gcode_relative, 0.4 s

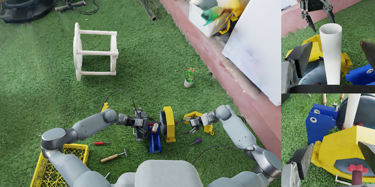R 387 -184 256, -19 79 -58, 93 33 15, 69. L 376 -10 319, -10 -95 -29, -97 15 -16, 71. Camera 63 58 1472, 43 2 -90, 3 -100 -1

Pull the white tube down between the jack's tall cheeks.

T1 G91 G1 X-17.5 Y-85.1 Z-58.1 A-19.0 B-3.4 C2.5 S70.3
T2 G91 G1 X-2.6 Y-14.9 Z-5.0 A0.2 B0.1 C-0.1 S30.2
